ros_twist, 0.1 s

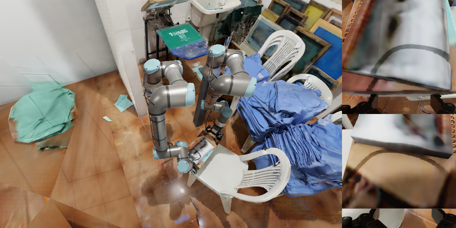R -442 -85 -301, -17 34 -93, 86 50 3, 88. L -588 169 -297, 22 -33 -92, -87 -50 -2, 88. Camera -914 440 999, 52 -19 -83, -34 -94 0

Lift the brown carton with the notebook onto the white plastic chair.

right_twist: {linear: {x: -0.037, y: -0.039, z: 0.000}, angular: {x: 0.00, y: -0.02, z: 0.04}}
right_gripper: {position: 0.088}
left_twist: {linear: {x: -0.040, y: -0.044, z: 0.003}, angular: {x: 0.01, y: 0.01, z: 0.03}}
left_gripper: {position: 0.088}
